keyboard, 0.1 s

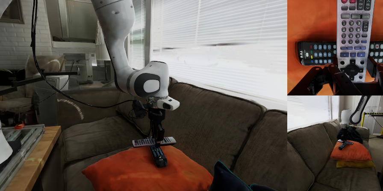R 61 381 594, 0 100 -3, -20 3 98, 50. Camera 622, 0 27 96, 100 -2 0

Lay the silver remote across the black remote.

> d1 f2 k1 l1 x39
